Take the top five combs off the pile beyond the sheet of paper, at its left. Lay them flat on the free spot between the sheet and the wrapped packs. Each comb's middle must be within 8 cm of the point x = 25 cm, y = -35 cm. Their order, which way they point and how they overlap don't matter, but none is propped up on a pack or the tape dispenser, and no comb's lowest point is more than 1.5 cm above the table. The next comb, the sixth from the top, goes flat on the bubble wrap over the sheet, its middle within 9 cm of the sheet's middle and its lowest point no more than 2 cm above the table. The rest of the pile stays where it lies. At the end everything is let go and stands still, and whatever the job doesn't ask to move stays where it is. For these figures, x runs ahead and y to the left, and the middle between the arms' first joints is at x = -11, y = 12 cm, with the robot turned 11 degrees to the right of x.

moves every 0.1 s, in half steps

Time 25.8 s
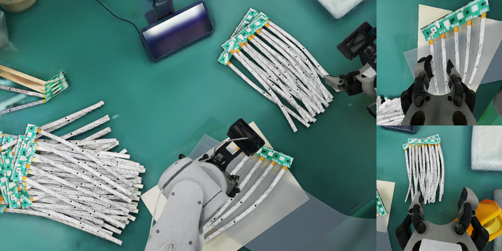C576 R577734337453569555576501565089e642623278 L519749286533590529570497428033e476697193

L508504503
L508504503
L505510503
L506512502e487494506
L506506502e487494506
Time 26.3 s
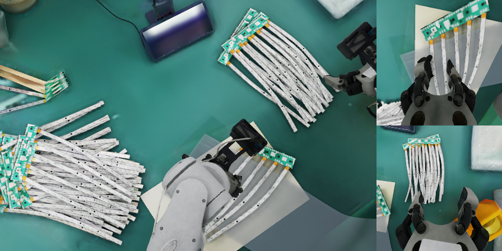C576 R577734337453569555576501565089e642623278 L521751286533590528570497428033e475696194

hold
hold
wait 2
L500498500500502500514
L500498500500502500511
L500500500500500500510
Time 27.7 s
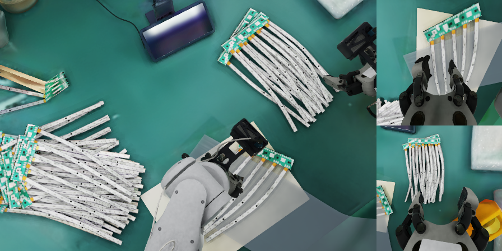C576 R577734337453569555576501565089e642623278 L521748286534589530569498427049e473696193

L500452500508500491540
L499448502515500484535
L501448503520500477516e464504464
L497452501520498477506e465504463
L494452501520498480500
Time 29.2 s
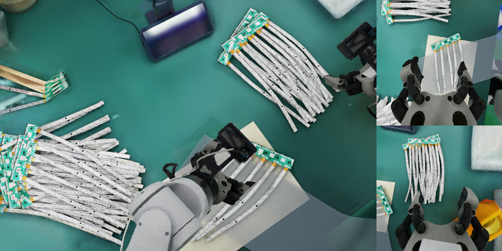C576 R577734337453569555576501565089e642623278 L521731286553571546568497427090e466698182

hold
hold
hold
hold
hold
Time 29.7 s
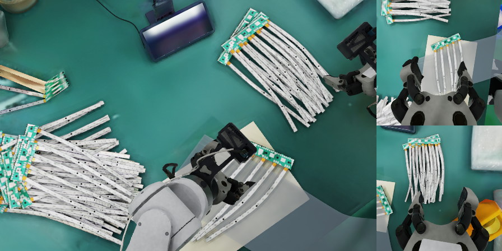C576 R577734337453569555576501565089e642623278 L521731286553571546568497427090e466698182

done
